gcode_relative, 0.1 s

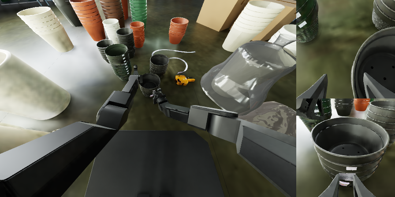R 614 -27 182, 89 36 -29, 37 -93 1, 20. L 752 131 208, 71 2 -71, 2 -100 -1, 50. Base. Camera 218 24 768, 50 1 -86, 1 -100 -1

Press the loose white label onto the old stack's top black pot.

T1 G91 G1 X1.5 Y-0.9 Z2.9 A1.2 B-3.3 C0.3 S14.9
T2 G91 G1 X1.8 Y-2.4 Z-1.3
